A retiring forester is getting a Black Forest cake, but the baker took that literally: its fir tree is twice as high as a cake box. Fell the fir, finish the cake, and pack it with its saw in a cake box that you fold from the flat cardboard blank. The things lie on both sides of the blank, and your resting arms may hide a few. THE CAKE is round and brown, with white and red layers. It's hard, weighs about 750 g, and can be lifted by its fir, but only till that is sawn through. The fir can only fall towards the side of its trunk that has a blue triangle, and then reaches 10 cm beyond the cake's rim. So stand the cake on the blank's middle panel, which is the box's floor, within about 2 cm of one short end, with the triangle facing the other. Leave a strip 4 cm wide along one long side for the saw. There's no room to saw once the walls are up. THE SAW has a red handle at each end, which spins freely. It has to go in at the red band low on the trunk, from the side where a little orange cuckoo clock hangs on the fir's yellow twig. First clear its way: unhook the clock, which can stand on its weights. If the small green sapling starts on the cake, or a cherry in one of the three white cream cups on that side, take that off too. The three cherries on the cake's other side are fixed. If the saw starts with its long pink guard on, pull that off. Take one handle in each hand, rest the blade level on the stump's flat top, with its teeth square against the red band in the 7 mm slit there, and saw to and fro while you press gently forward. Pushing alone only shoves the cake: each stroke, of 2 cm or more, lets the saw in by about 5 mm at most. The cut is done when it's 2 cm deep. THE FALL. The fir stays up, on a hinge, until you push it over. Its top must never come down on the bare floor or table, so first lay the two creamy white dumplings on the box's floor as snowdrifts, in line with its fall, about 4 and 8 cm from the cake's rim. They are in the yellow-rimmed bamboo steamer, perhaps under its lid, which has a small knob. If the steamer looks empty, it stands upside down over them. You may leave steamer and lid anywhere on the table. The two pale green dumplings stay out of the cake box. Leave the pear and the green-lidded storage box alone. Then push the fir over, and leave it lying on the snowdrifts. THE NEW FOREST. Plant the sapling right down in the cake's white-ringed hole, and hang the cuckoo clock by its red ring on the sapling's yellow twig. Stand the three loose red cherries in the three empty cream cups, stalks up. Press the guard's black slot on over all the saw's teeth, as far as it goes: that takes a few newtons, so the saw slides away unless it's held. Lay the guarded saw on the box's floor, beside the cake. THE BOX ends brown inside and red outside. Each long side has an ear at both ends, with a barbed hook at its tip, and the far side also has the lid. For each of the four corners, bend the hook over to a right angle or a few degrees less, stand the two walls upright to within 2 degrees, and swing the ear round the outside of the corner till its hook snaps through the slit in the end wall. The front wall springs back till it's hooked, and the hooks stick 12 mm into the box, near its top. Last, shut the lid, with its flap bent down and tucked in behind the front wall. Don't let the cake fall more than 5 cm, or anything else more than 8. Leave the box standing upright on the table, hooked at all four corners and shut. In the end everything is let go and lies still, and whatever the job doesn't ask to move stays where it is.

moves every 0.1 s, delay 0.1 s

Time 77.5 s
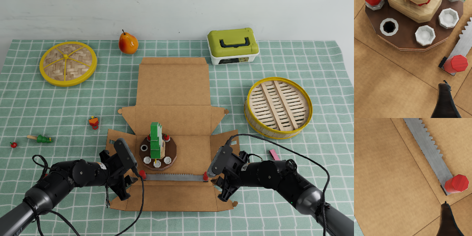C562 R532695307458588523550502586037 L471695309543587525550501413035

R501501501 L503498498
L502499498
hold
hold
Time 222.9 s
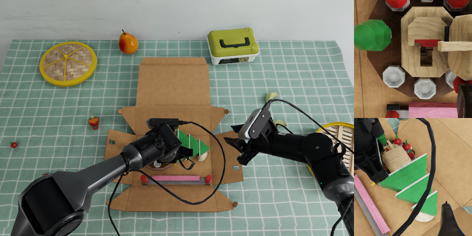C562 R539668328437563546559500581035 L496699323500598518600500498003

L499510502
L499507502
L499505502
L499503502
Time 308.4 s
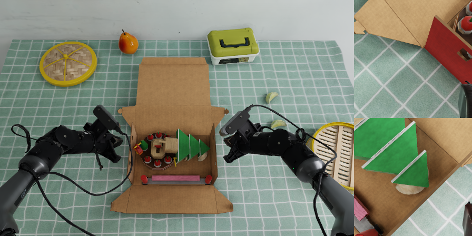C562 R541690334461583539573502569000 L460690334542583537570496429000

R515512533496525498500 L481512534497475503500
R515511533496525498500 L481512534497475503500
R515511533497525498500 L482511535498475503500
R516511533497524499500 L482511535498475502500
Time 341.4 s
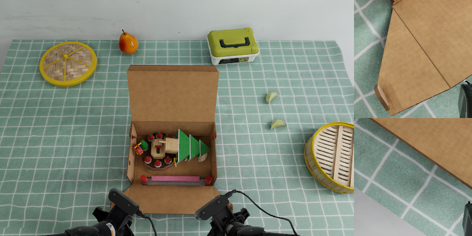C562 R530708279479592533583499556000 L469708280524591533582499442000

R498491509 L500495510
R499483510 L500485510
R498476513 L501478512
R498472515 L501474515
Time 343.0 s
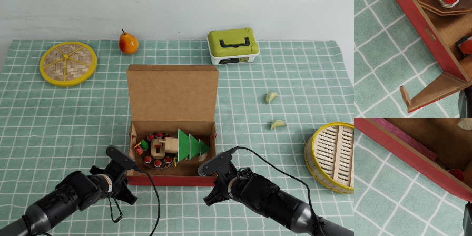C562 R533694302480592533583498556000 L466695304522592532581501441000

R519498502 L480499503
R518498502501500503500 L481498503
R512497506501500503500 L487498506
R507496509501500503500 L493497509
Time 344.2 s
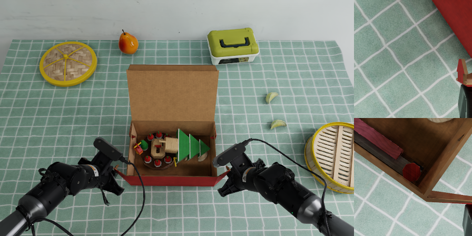C562 R542696308480593531583499556000 L458697310522593530581500441000

R490493512503501503500 L510493513503500498500
R492493510503501503500 L508493510503500498500
R492492508503501503500 L507493508503500498500
R493492507503501503500 L506493507503500498500
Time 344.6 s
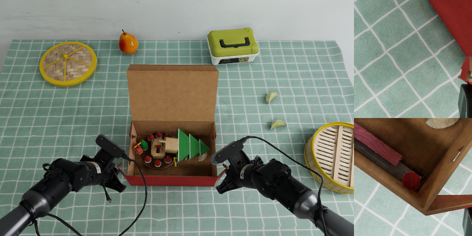C562 R541696309480593530583499556000 L459697311522593530581500441000

R493492507503501503500 L506493508503500498500
R494492507503501503500 L506493507503500498500
R493492507503501503500 L506493507503500498500
R494493506502501503500 L505494506503500498500
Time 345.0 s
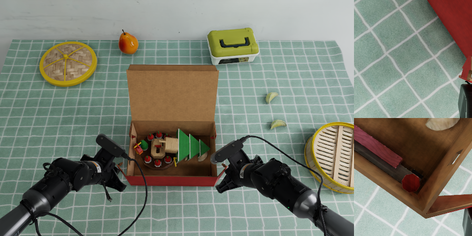C562 R540696310480593531583499556000 L459696312522593531581500441000

R496495504 L504496504
R498498502 L502498502
hold
hold
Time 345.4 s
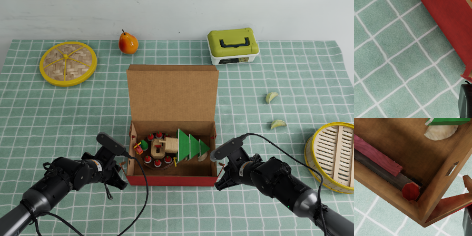C562 R540695312479592533583499556000 L460695313523592533581500441000

hold
hold
hold
hold
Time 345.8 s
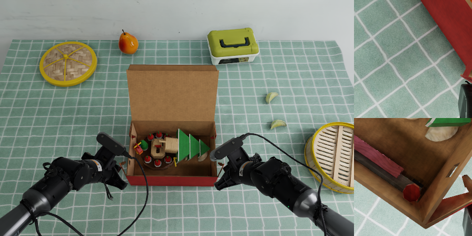C562 R539694312478592533583500555000 L460695313524592533581500441000

hold
hold
R498500501 L503499501
R496499503 L505497503
R494499505500499500500 L508498504
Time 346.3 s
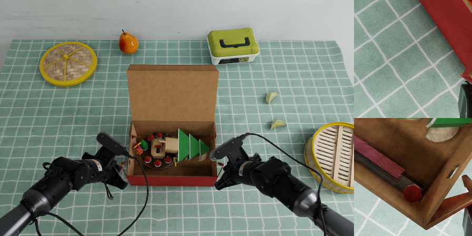C562 R539694312478592533583500555000 L461695314524591533581500441000

R492499505 L508500505
R494499503 L504501503
R494500502 L504501503
R494500503 L505501503
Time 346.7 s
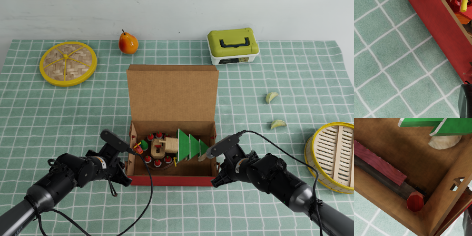C562 R537694313478592532583500556000 L463694315525591533581499441000

R494500503 L505501502
R493499502 L507501502
R491499501 L509501501
R492499501 L507501501
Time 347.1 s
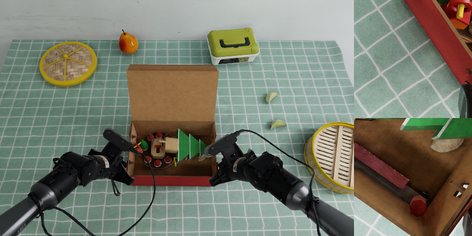C562 R535694314478592532583501555000 L465694316524591533581500442000

R495499501 L505500500
R496499501 L505500500
R496499501 L505500500
R495499501 L505500500
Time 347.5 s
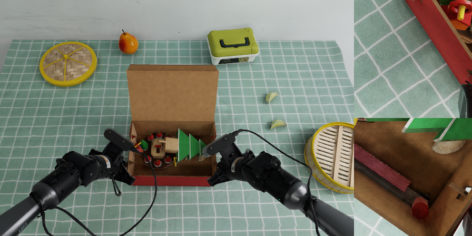C562 R535694314479592532583500555000 L465695316523592533582500442000

R496499501 L505500500
R496498501 L505500500
R496499500 L505500500
R496499500 L505500500
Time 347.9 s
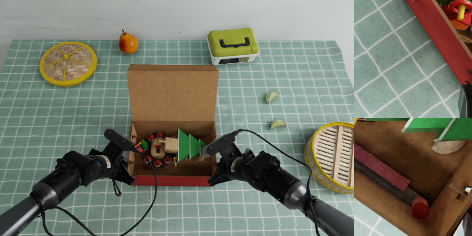C562 R535695314479592532583499555000 L465694316523592533581501442000

R496499500 L505500500
R496499500 L505500500
R496499500 L505500500
R496499501 L505500500
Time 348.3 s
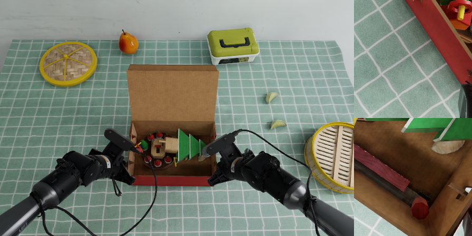C562 R535695314479592532583499555000 L465694316523592533581501442000

R496499500 L505500500
R501497501 L496498500
R507496501 L487496501
R513495501 L483493502
R518493501 L480491501
R518493499 L485487503
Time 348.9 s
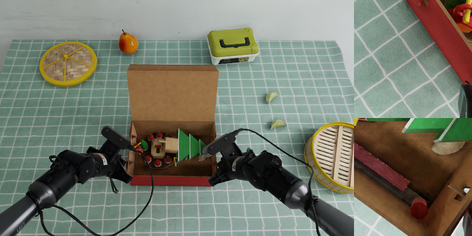C562 R536694315478592532583500556000 L463693317525591534581500441000

R517494496 L491485504499501501500
R513496493498502498500 L497477509499501500500
R510496491497502497500 L500472513499501500500
R508496490496502497500 L501474514499501500500
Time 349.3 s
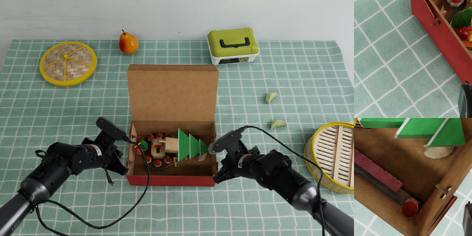C562 R537691316476591534583501556000 L462685322527589537580501440000

R505495490496503497500 L501475514498501500500
R503494490496503496500 L501476515498501499500
R501492490496503496500 L502474517499501499500
R505495491497503496500 L500484510
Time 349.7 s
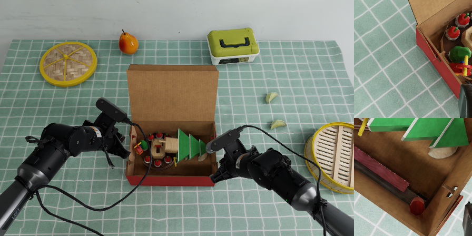C562 R535688314477591533584501555000 L465674330530587539579500439000

R504497491496503496500 L500483511499501500500
R502497490496503496500 L501481514499501500500
R499496489496504496500 L502475519500501499500
R503499491496503496500 L500484512
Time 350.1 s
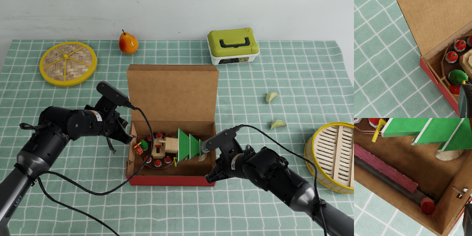C562 R532685313477592533585502553000 L468665337533585542578501438000

R502501491496504495500 L500484513499501499500
R499501490496504495500 L500482516500502499500
R496500490496505495500 L502477521501502499500
R501501492497504495500 L500485514
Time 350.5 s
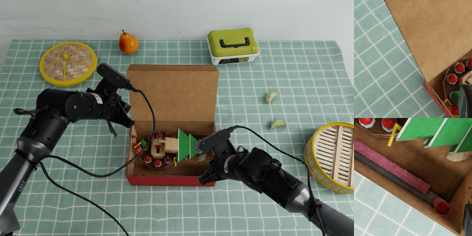C562 R528683311478592532586503551000 L471656344536581545577501437000

R500502492497505495500 L500486515500501499500
R497503490497505494500 L501484519501501499500
R493502489497506494500 L502479524503502498500
R499503492498505495500 L500487516
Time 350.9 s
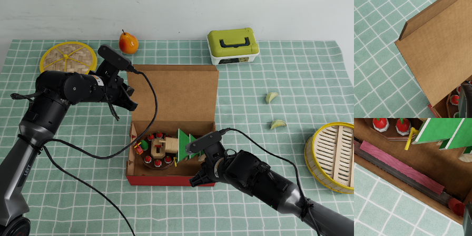C562 R522682309480593531587503548000 L474648352540578549576502436000

R496504492499506495500 L501489517501501499500
R490505490499507495500 L502488522502502498500
R489505490499508495500 L502488524502502498500
R485508488501509495500 L503491526502502498500
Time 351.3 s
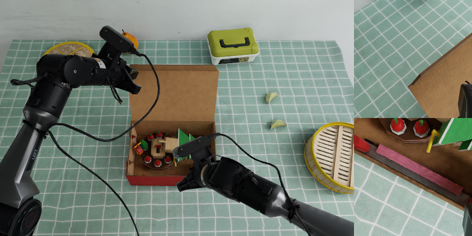C562 R515682306482593532589502545000 L477642361544573553575503434000

R482510487502509496500 L505495528502502498500
R490509492502508496500 L502500519
R490510493503508497500 L502506517499502500500
R489511494504508497500 L502509517498503500500
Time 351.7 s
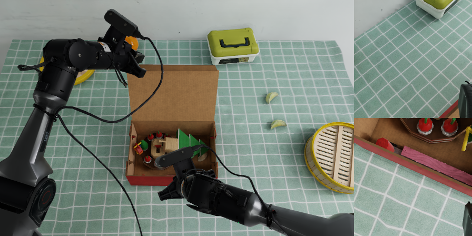C562 R505684301484592534592502539000 L481638370548568556574503433000

R491510495504508497500 L501509514498502501500
R493509497504507498500 L500513513497502501500
R496508499503506498500 L500515511497502501500
R498507501503505498500 L500516509497502501500
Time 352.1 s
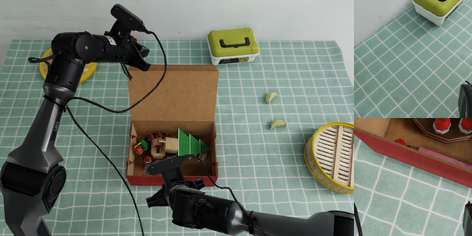C562 R499687297485591538594501534000 L484640376550567555572503431000

R500506502503504498500 L500515507496502501500
R504504504503503498500 L497510504497501501500
R506503505503503498500 L496509502497501501500
R507502505502503498500 L496510501497501502500
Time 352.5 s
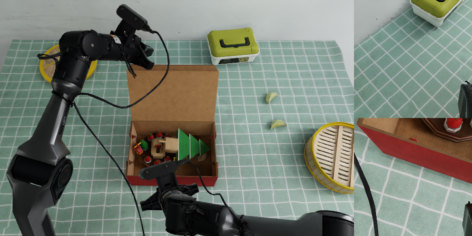C562 R496689296485590540595502532000 L486643379552567553571502429000

R507503505502503497500 L496511502497501502500
R507504505502502497500 L496512502496501502500
R507503505503502497500 L497513502496501502500
R507502505502502497500 L496511500496501501500
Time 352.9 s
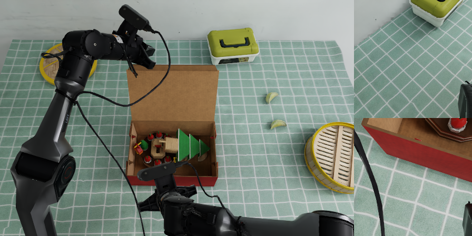C562 R494690296484590541595503531000 L486645381552567553570502429000

R509502506502502497500 L495508498497501501500
R510502507502502496500 L495506497497501501500
R511501507502502496500 L494506497497500502500
R511501507502502496500 L493505497497500502500
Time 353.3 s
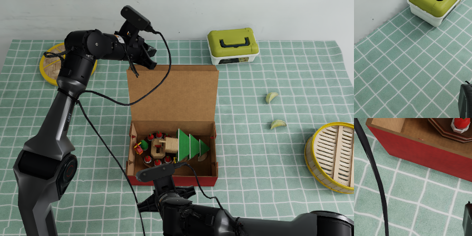C562 R494690295484590541595503531000 L487646381553567552569501428000

R511501506502502497500 L493505497497500502500
R511501505501502497500 L494505498
R509502503501502497500 L495503499
R507501502 L497502500
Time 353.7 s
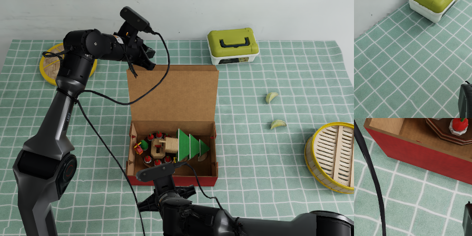C562 R494690296485589542595501531000 L486647381552569550569500428000

R505500502 L498501500
R503500501
hold
hold
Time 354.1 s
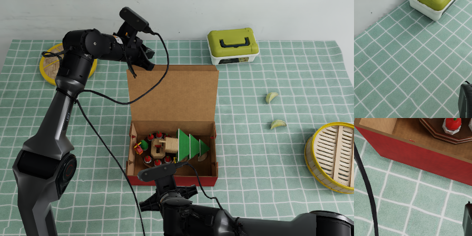C562 R496690296487589543595499530000 L486647381552570550569500428000

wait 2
R500502505 L500506497499500501500
R500505510 L501512495498500502500
R499507512 L501516493497500503500
R497508511 L501513494498500503500
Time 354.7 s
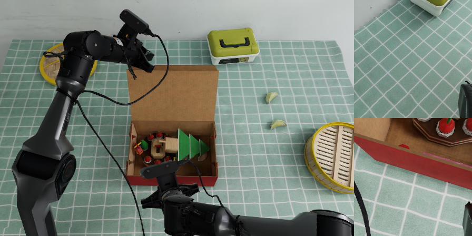C562 R497691299488589543596499528000 L485649380551571549570500428000

R495509509 L501515493497500504500
R495509506 L502517494497501503500
R495509505 L502519494496501503500
R495509505 L502520494496501503500
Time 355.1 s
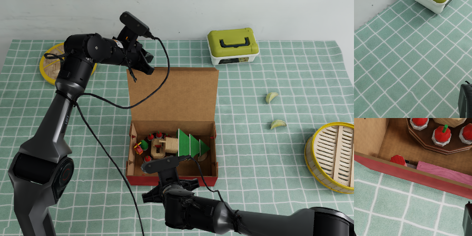C562 R497692302488589543596500527000 L485650379549572549570501429000

R495509506 L502518493496501503500
R495509505 L503516494497501503500
R495507503 L503511495498501503500
R495506502 L503511495498501502500
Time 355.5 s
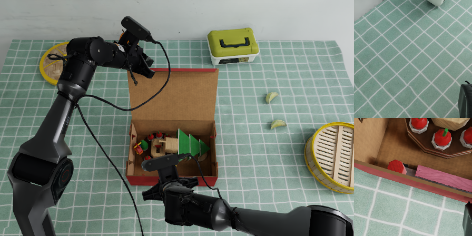C562 R497693303488589543596500527000 L485653378548573548570500429000

R496505502 L503511495497501502500
R496505502 L503511495497501502500
R496505502 L503511495497501502500
R496505502 L503511495497501502500
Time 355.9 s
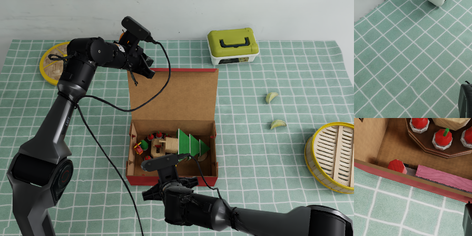C562 R497694303488589543596499528000 L485653378548573549570501429000

R496504501 L503511495497501501500
R498502501 L503510495497501501500
L503509496497501501500
L503508496497501501500
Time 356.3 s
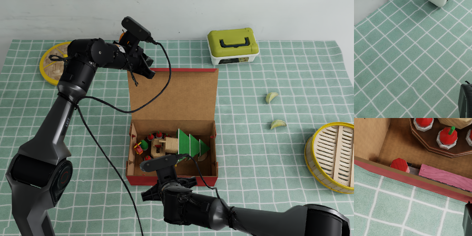C562 R496695303488590543596499529000 L485653378547573550571502429000

L502508496497502501500
L502507497497501501500
L502507497497501501500
L503507496497501500500
L502507497497501501500
L502507497497501501500
L502507497497501500500
L502507497497501500500
L502507497497501501500
L502507497497501501500
L502505490497501500500
L502503483497501500500
L502501476497501501500
L502500473496501501500
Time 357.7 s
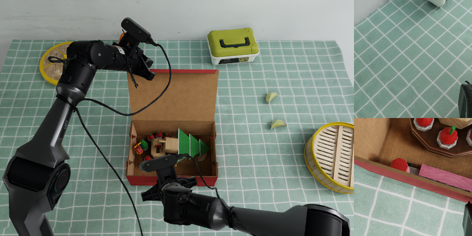C562 R496695303488590543596499529000 L484652376547573550571503430000

L502500469496501500500
L502500466496501500500
L502501462496501501500
L502502459496501501500
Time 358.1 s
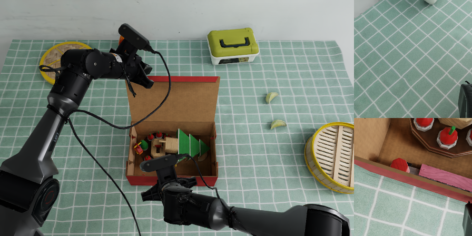C562 R496695303488590543596499529000 L484649367547572550571503429000

R500498493 L502504456496501501500
R500496485 L502506454496501500500
R500496485 L502507468497501500500
R504494482 L502509469497501501500
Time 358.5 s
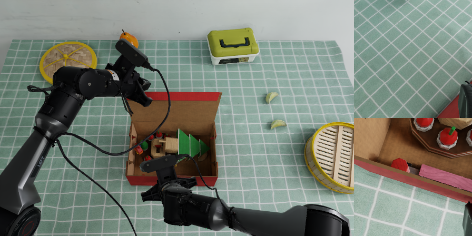C562 R496695303487589543596499529000 L484648353547574549570502429000

R509492478 L502511466497501501500
R510493480 L500507474
R518491481497501499500 L498506475499500501500
R525488481497501498500 L498507472499500502500
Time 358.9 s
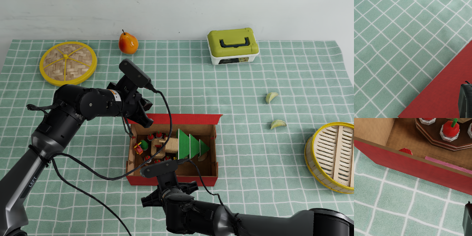C562 R496693300486589544595500530000 L485653341547578542568499426000

R522490482497501498500 L498503479
R527488480497501498500 L498504481501499501500
R534486478496500498500 L497505480502499501500
R534486479496500498500 L498504482502499500500
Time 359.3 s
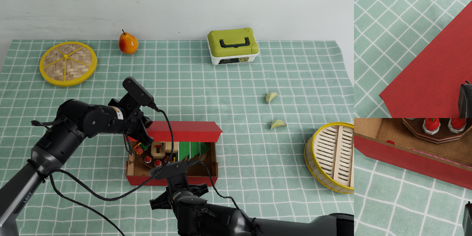C562 R503688297486589544596501529000 L485659331543582537566499425000

R536485478496500497500 L498506482502499500500
R537485477496500497500 L499508482502499500500
R533487479496500497500 L500506485502499500500
R526491482496500498500 L501507488
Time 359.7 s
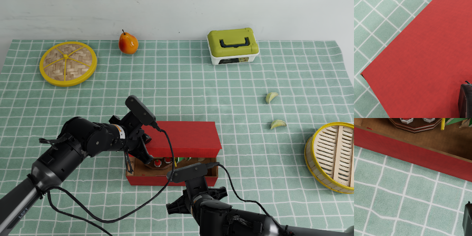C562 R513682293486589543596501529000 L484666323540585534565500424000

R520495484496500498500 L501508489502500498500
R516497485496500498500 L501508489
R514499486497500498500 L501506491
R512500486497499498500 L502502494501500498500
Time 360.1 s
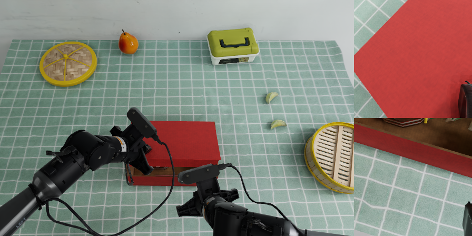C562 R518679291487590542596501529000 L484672318539586534564501423000

R509501488497499498500 L502501497
R507501489497500498500 L502500498502500497500
R505502489497500498500 L502500498502500497500
R505502489497500498500 L502500498502500497500
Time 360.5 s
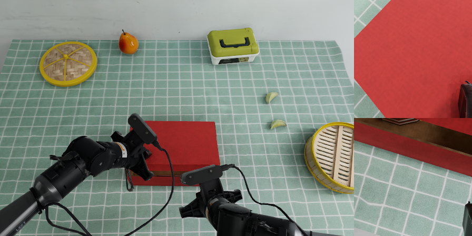C562 R520679291487590542596500529000 L484675317539586533563501423000

R505502489497500499500 L502500497502500497500
R505502489497500499500 L502500497502500497500
R504501492497500499500 L502497500502499497500
R503501495 L503494502502499496500
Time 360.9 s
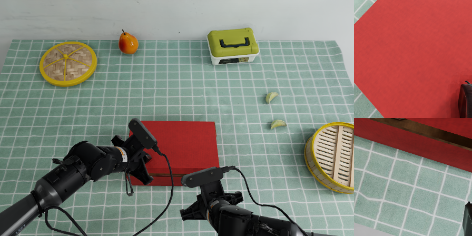C562 R520679289488590541596500529000 L484677315539586533563501422000

R501501497 L503492502502499496500
L503492503502499497500
L503492503502499497500
L503492502502499497500
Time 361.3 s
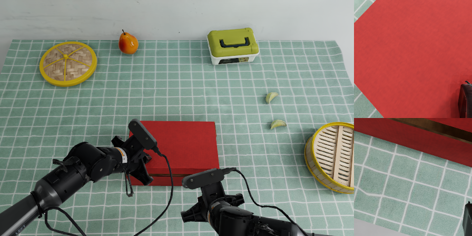C562 R521679288488591540596500529000 L484677315539586533563501422000

L502493502502499497500
L502493502501499497500
L502494503
L501495504
L500495504
